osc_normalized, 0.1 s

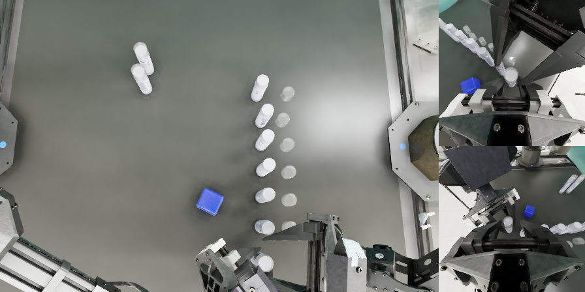R -199 -106 122, 8 85 -52, 100 -8 1, 49. L -207 -97 74, 46 -60 -66, -80 -60 -2, 21. Camera -137 -3 677, 21 -3 -98, 1 -100 4

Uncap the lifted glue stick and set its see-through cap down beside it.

[0.000, -0.002, 0.001, 0.000, 0.000, 0.000, 0.52, 0.012, -0.004, 0.001, 0.001, 0.003, 0.006, 0.63]
